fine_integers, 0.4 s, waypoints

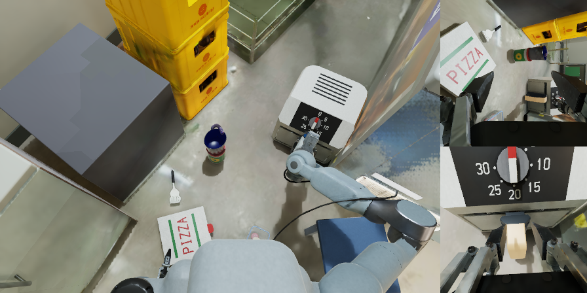R 577 -318 248, 58 -31 -76, -47 -88 1, 37. L 107 226 310, 88 -6 -47, 45 -23 86, 79. Camera 74 31 1449, 37 2 -93, 2 -100 -1
57742,-31756,24808,27125,-6674,10050,3686,10720,22557,31029,17765,13534,10071,7864

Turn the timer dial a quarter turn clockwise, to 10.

62591,-33955,30804,26728,-6540,11022,3184,10741,22552,31058,17765,13528,10066,7986
